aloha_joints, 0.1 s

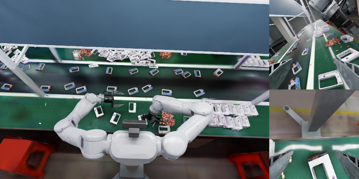R joints -3 -40 -28 -109 -2 -34 58, 232 -118 91, -39 23 -89, 9 97 21, 82. L joints 57 -34 -36 -81 -37 -34 -53, 414 97 183, 14 -97 -21, -91 -4 -42, 82. Camera -147 10 1258, 52 -1 -85, 3 -100 3
[0.994, -0.601, -0.627, -1.415, -0.648, -0.588, -0.927, 0.99, -0.059, -0.693, -0.494, -1.906, -0.039, -0.595, 1.010, 0.99]

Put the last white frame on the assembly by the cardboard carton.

[0.994, -0.601, -0.627, -1.415, -0.648, -0.588, -0.927, 1.00, 0.017, -0.568, -0.597, -1.860, 0.169, -0.676, 0.899, 1.00]
